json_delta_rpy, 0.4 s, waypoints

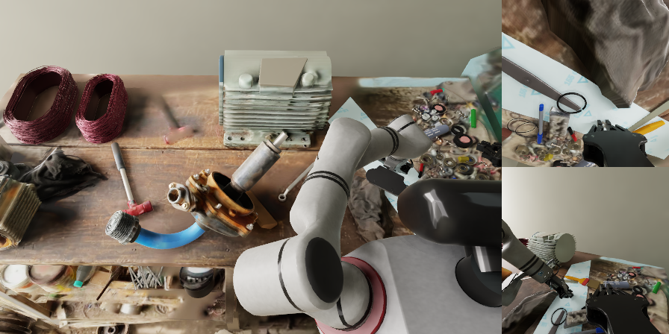R 422 -296 172, 81 47 -35, 51 -86 0, 8. L 476 -135 17, 41 -32 -85, 61 79 0, 11. Camera -135 280 780, 62 1 -78, 1 -100 0

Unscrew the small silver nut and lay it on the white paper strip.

{"right": {"position": {"x": -0.1, "y": 0.0, "z": 0.0}}, "left": {"position": {"x": 1.9, "y": 0.5, "z": -1.9}, "rotation": {"roll": 0.1, "pitch": 0.1, "yaw": 0.1}, "grip": 0.00}}
